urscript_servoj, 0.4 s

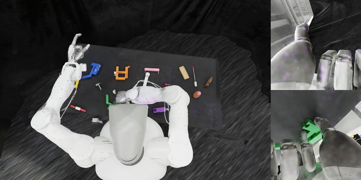R joints 84 -7 -40 80 -99 -11 8, 311 97 15, -16 7 -98, -39 -92 0, 36, tips -47 -74 199, -45 -119 200, -24 -78 98, -3 -82 92, 18 -87 80. L joints 68 -62 14 80 -13 -17 18, 630 296 384, 60 -79 15, 80 57 -19, 95, tips -58 42 199, -60 154 197, -25 75 101, -5 78 96, 15 80 86. Camera 42 -27 1288, 30 1 -96, 2 -100 -1
servoj([1.4579, -0.1168, -0.6906, 1.3953, -1.7339, -0.1839, 0.1467]) # right
rq_move(157) # right
set_thumb([-0.047, -0.074, 0.199]) # right
set_index([-0.045, -0.119, 0.200]) # right
set_middle([-0.024, -0.078, 0.098]) # right
set_ring([-0.003, -0.082, 0.092]) # right
set_little([0.018, -0.087, 0.080]) # right
servoj([1.1838, -1.0789, 0.2501, 1.3987, -0.2342, -0.3041, 0.3075]) # left
rq_move(0) # left
set_thumb([-0.058, 0.042, 0.199]) # left
set_index([-0.060, 0.154, 0.197]) # left
set_middle([-0.025, 0.075, 0.101]) # left
set_ring([-0.005, 0.078, 0.096]) # left
set_little([0.015, 0.080, 0.086]) # left

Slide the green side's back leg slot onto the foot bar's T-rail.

servoj([1.4280, -0.1291, -0.6546, 1.3940, -1.7722, -0.1574, 0.1444]) # right
rq_move(191) # right
set_thumb([-0.045, -0.078, 0.198]) # right
set_index([-0.043, -0.113, 0.199]) # right
